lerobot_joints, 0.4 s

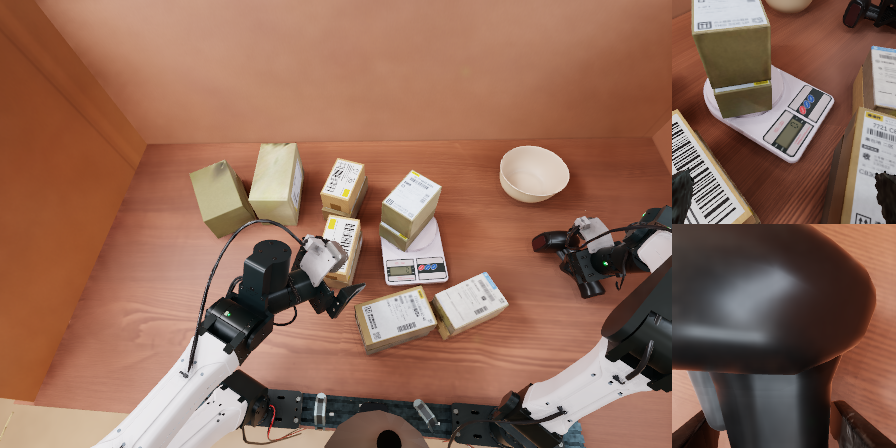R joints -37 114 75 -40 -16 -55, 343 -461 35, 31 10 -95, 31 -95 0, 55. L joints -26 52 35 -16 24 13, 244 62 208, 53 -69 -49, -79 -61 2, 91. Camera -3 3 822, 49 12 -86, 7 -99 -9
{"right_j1.pos": -37.2, "right_j2.pos": 114.4, "right_j3.pos": 74.9, "right_j4.pos": -40.2, "right_j5.pos": -15.7, "right_j6.pos": -54.6, "right_grip.pos": 60, "left_j1.pos": -25.8, "left_j2.pos": 52.0, "left_j3.pos": 35.5, "left_j4.pos": -15.8, "left_j5.pos": 23.8, "left_j6.pos": 13.2, "left_grip.pos": 100}

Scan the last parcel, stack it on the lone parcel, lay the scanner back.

{"right_j1.pos": -36.9, "right_j2.pos": 116.0, "right_j3.pos": 74.3, "right_j4.pos": -39.1, "right_j5.pos": -14.5, "right_j6.pos": -53.9, "right_grip.pos": 17, "left_j1.pos": -25.8, "left_j2.pos": 52.0, "left_j3.pos": 35.5, "left_j4.pos": -15.8, "left_j5.pos": 23.8, "left_j6.pos": 13.2, "left_grip.pos": 100}
